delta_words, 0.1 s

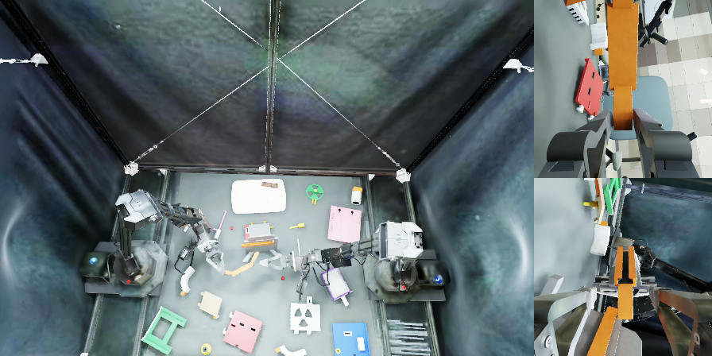R 10 1120 221, -99 14 -10, -12 -98 -18, 56. L -128 1135 195, 46 12 -88, -9 -98 -18, 18. Camera 1254, 2 90 44, 100 -2 0

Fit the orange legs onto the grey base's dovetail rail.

R left 15 down 4 near 4 tipaway 0 close 1 L right 0 tipaway 0 close 18
